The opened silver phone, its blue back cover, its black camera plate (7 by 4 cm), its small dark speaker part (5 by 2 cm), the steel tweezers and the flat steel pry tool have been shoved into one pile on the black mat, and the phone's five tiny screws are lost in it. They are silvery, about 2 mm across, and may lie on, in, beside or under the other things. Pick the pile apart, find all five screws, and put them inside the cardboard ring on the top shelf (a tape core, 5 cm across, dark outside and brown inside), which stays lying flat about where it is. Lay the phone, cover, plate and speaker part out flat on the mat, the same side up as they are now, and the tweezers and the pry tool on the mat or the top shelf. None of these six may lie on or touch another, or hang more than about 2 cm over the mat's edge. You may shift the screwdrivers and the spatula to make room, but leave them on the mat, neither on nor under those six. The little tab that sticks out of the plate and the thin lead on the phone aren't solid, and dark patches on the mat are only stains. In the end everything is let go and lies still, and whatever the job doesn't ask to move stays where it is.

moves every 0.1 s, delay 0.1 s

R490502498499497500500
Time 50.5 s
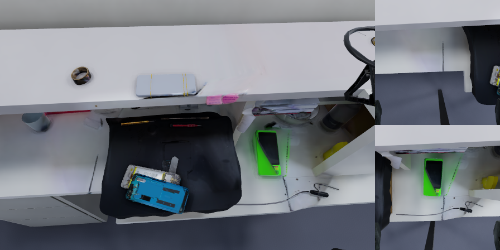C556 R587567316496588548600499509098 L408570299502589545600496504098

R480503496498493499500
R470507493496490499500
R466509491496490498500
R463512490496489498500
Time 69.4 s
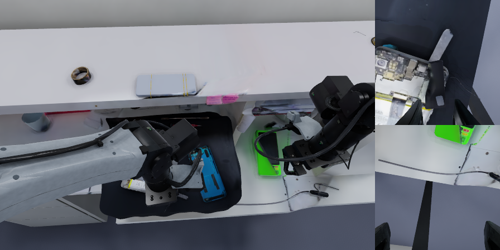C556 R576622303499600500595501530082 L487637289509599495516494401028

R500499502 L508498504
R499499502 L508498504
R499499502 L508498504
R500499502 L507498504
R500499502 L505497503
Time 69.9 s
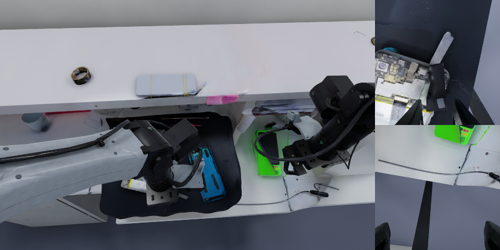C556 R576622303499600500595501530082 L488637290509599495515494401028

L503498502
L502499501
hold
hold
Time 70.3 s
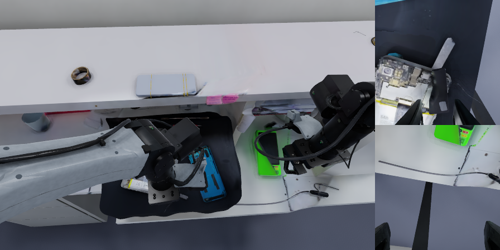C556 R576622303499600501595501530082 L489637290510599496514495401028

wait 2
L498502501500498502500
L495504501500497503500
L494505500499496504500
L494506499499497504500
L494508498498497504500
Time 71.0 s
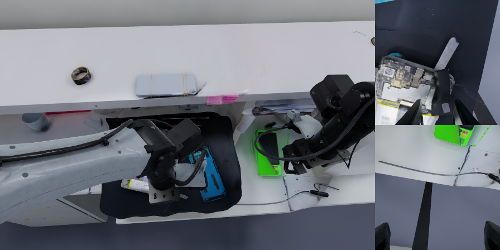C556 R576622303499600501595501530082 L488638291508600497515495401028

L494508497498498504500
L495509496497498503500
L495508496497498503500
L495509496497498503500
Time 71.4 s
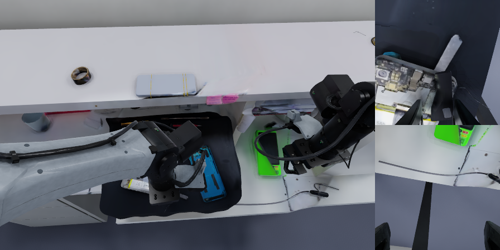C556 R576622303499600501595501530082 L488640291506600495515495401028

L494509495497498503500
L494510495497498504500
L494509495497498504500
L500500500500500500500
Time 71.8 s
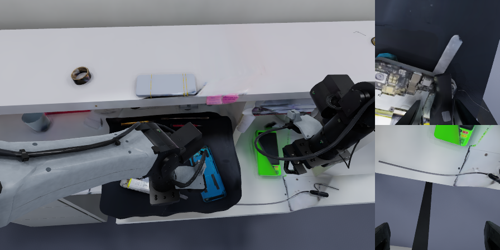C556 R576622303499600501595501530082 L487641291504600495515494401028

L500500500
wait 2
L499501499
L499502499
L499502499499500501495
L499502499499500501495
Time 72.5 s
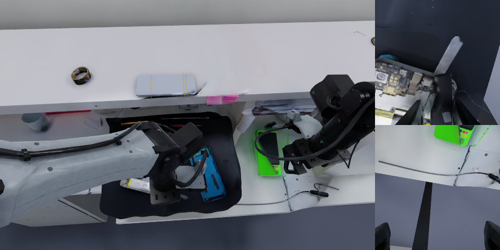C556 R576622303499600501595501530082 L488641291504600495515494401027

L499502498499500501495
L498502498499500501495
L498502498499500501495
L498502498499500501495
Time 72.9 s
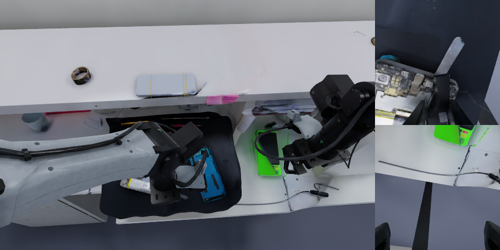C556 R576622303499600501595501530082 L488641291504600495515494401019

L499502498499500500495
L499502498499500500495
L499501498499500500495
L499501498499500500508
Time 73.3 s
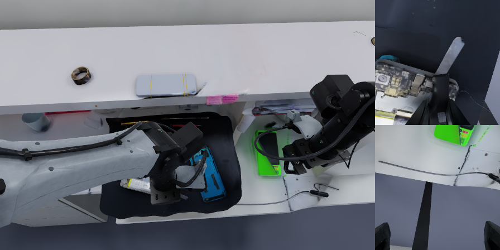C556 R576622303499600500595501530082 L488641291504600495515494401017

L501491501501500498500
L504481503504500495500
L506475504505500493500
L507468505507500492500
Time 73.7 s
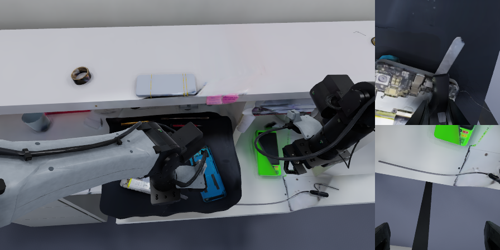C556 R576622303499600500595501530082 L488641291504600495515495401017

L506468505507500492500
L506470504506500492500
L504477503504500494500
L503482502503500495500
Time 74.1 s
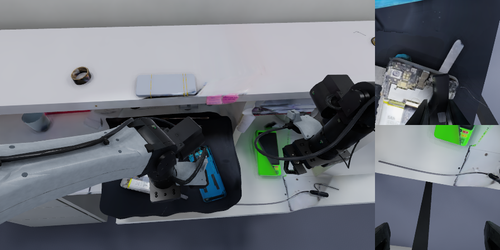C556 R576622303499600500595501530082 L489637292509600499515498401017

L503483501503500496500
L502483501503500496500
L503483502503500496500
L503483502503500495500
L503486502503500496500
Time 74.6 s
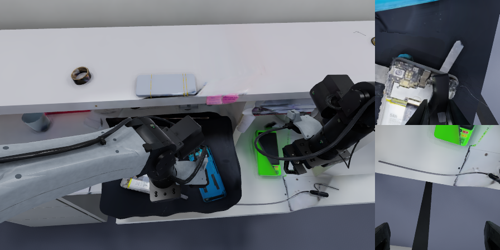C556 R576622303499600500595501530082 L489635293510599500515499401017

L501492500
L499498499
L499501499
hold
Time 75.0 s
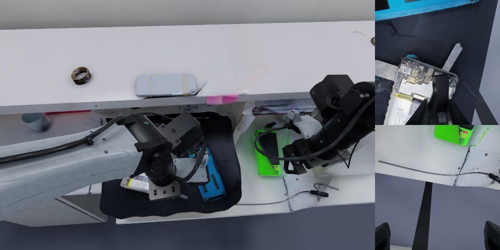C556 R576622303499600500595501530082 L490632293513599502515500401017

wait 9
L487504491501503501500
L476506483502506503500
L468510479504509503500
L469511482506511503500
L476517488503508505500
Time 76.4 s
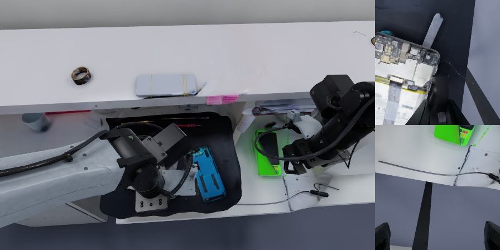C556 R576622303499600500595501530082 L482635286511599501510500400017

L484521494500505507500
L492520499499503507500
L493521499498502508500
L493519500498501507500
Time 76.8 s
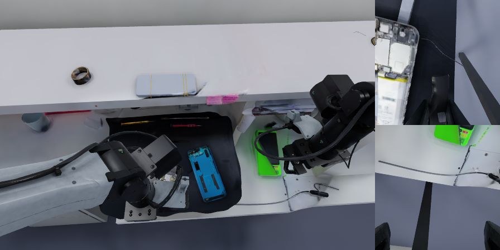C556 R576622303499600500595501530082 L478638283508600500505500400017

L495513501499501505500
L497509502500501503500
L497509502501500503500
L497509502501500503500
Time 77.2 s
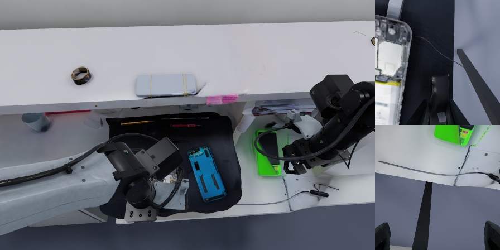C556 R576622303499600500595501530082 L477640283506600499504499400017

L496509502500500503500
L496508500500500503500
L497505500
L498502501
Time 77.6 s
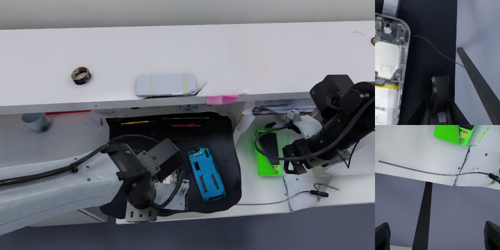C556 R576622303499600500595501530082 L477642283504600499504499400017

hold
hold
hold
L500503499499500501500
L499506499498500502500
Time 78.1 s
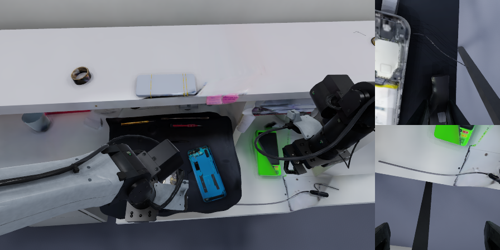C556 R576622303499600500595501530082 L476642283503600499504499400017

L499505499
L500504499499500502500
L500504499499500502500
L500504499
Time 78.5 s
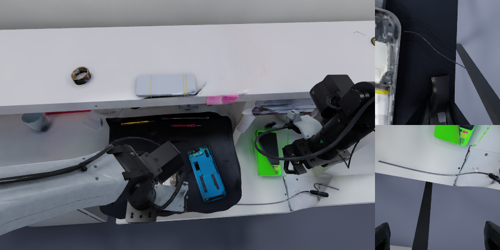C556 R576622303499600500595501530082 L476644282501600497504497400017

L500505499499500502500
L500500500500500500500
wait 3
L500500500500500500514
L500500500500500500510
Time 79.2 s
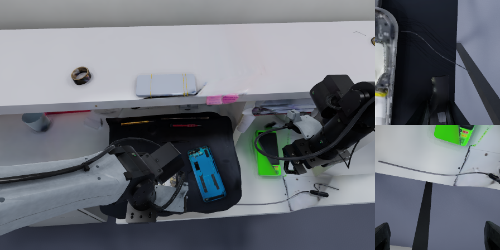C556 R576622303499600500595501530082 L475645282500600497504497400020

hold
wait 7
L503489503503500497500
L507478506506500493500
L506465524508507491519
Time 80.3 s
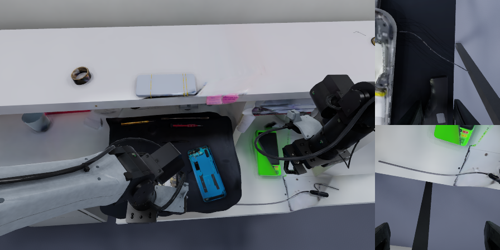C556 R576622303499600500595501530082 L476644282500600497504497400028

L504453542509514490519
L504457557509520490529
L506463563510524488520
L506483539504520493534
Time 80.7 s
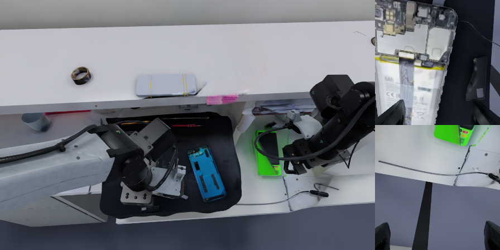C556 R576622303499600500595501530082 L475635295507600505493505400061

L504503514498514498526
L505510500495509500512
L505507499495504499500
L506501501497502498500
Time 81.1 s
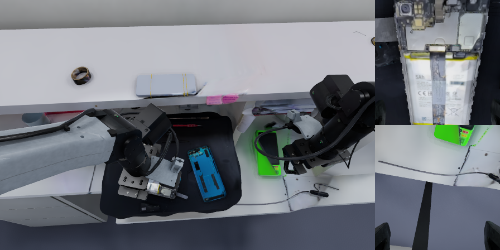C556 R576622303499600500595501530082 L475638301507600503480504402091

L507498503498501497500
L507495504499500496500
L507493504499500496500
L507492504499500496500
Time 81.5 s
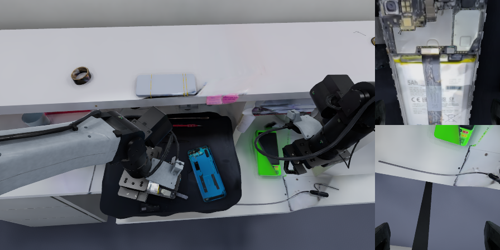C556 R576622303499600500595501530082 L474640300506600501478502402091

L508492504500500496500
L508492505500500495500
L507493504500500496500
L504494503
L502496502
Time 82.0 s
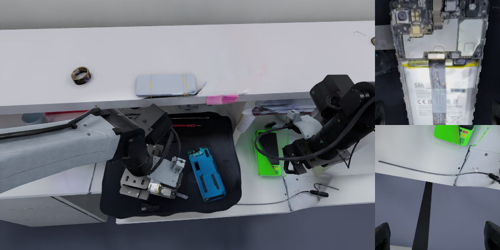C556 R576622303499600500595501530082 L476638301509600500478502402091

L500498501
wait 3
L499502500501499501500
L499505501
L499506500501498502500
L497509498500498503500
L496511498499498503500
L496512498499499503500
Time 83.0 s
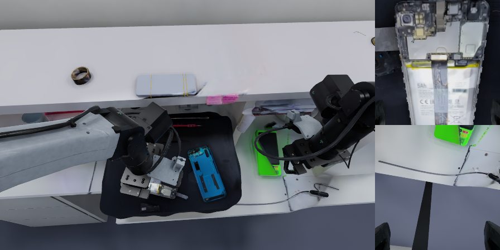C556 R576622303499600500595501530082 L476638301510600500478502402091

L496513497499499504500
L496514497499499504500
L496513497499499504500
L495513497499499504500
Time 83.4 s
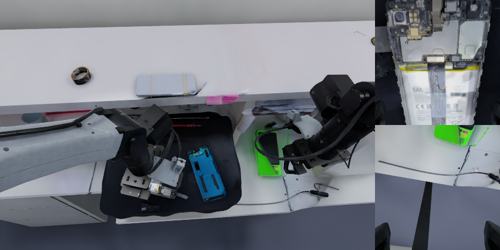C556 R576622303499600500595501530082 L476640301508600498478500402091

L495514496499499504500
L495513496499499504500
L495511496499499504500
L496509497500499503500
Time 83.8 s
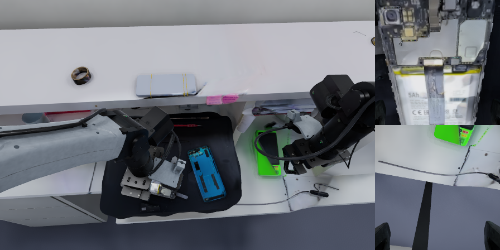C556 R576622303499600500595501530082 L476642300507600497478498402091

L496508497500499503500
L496508497500499503500
L496508497500499503500
L496507497500499503500
L496506496
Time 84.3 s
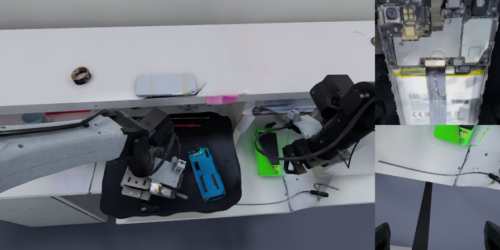C556 R576622303499600500595501530082 L475643301506600497479499402091

L496505496
L497503496
L499501498
hold
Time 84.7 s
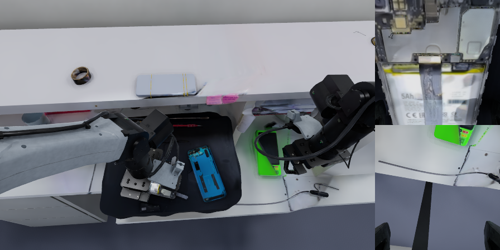C556 R576622303499600500595501530082 L474644300504600497480498402091

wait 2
L501500499500500500495
L501500499500500500495
L501500499500500500492
L501500500500500500492
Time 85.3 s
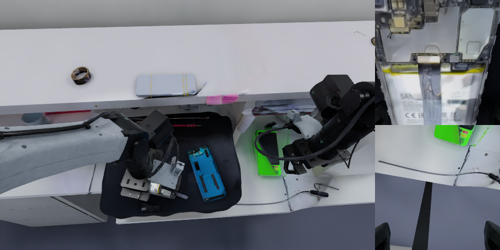C556 R576622303499600500595501530082 L474644300504600497480498402085

L500500500500500500492
L500500500500500500492
L500500500500500500492
L500500500499500500492
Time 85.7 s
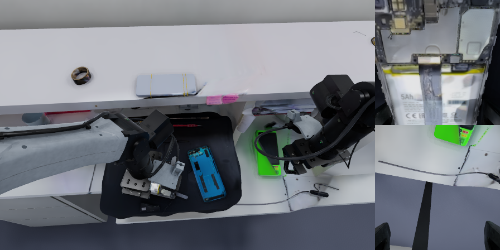C556 R576622303499600500595501530082 L474644300504600497480498402073

L500500499499500500492
L501500500499500500492
L501500500499500500495
L501500500500500499495
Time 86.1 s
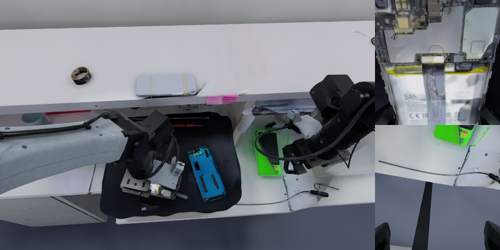C556 R576622303499600500595501530082 L474644300504600497480498402069

L503490503500500499506
L505480505
L508473509
L513469515503500497500
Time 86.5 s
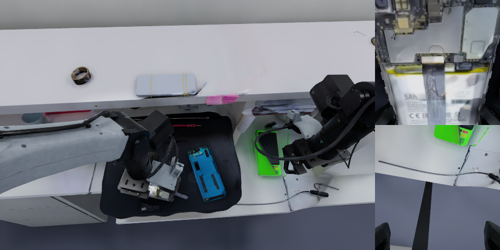C556 R576622303499600500595501530082 L473643299501600494480494402069

L512472515504500496500
L510477512504500496500
L508482509504500496500
L508484509504500496500
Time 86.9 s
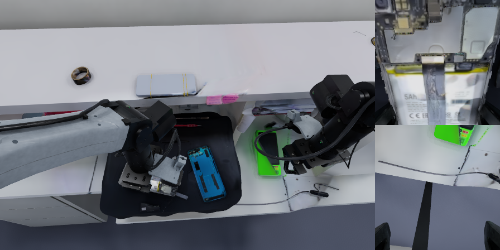C556 R576622303499600500595501530082 L474638301502600494480494402069

L508485509504500496500
L508485509504500496500
L508485509504500496500
L508485509504500496500
L506487507503500497500
L504490504502500498500
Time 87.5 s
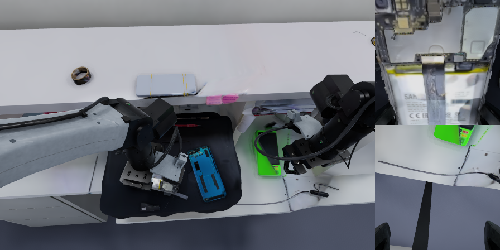C556 R576622303499600500595501530082 L475637302503600495480496402069

L502492502
L502493501
L501494501
L501496501
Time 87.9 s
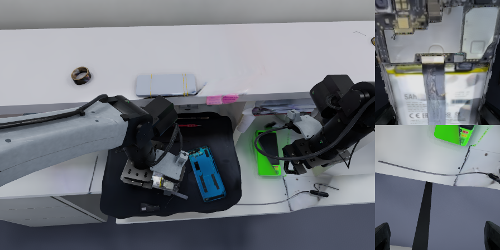C556 R576622303499600500595501530082 L476635303503600496480497402069

L501498500
hold
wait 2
L496497500500491499500
L492494499499482499500
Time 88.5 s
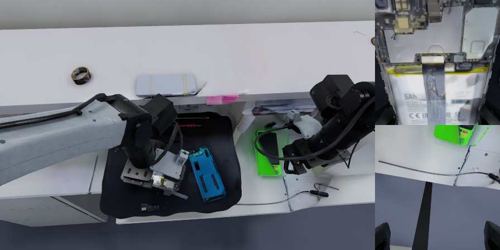C556 R576622303499600500595501530082 L476634303504600497481498402069

L487495498498470499500
L482500497497462499500
L475505496495450499500
L468510493494442499500
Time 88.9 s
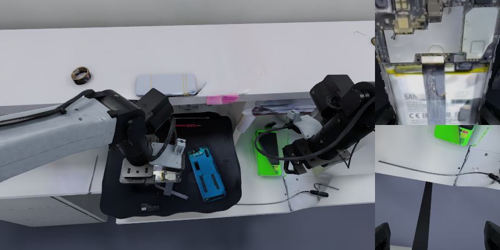C556 R576622303499600500595501530082 L474630303508600500507499400069

L466511493494434497500
L466510494495429496500
L467510494495428496500
L469510494496429497500
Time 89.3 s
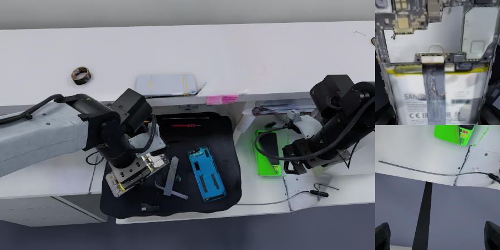C556 R576622303499600500595501530082 L465630300512599504564495424069

L471511493496436498500
L472512494497442498500
L473517495498451500500
L475522496498457501500
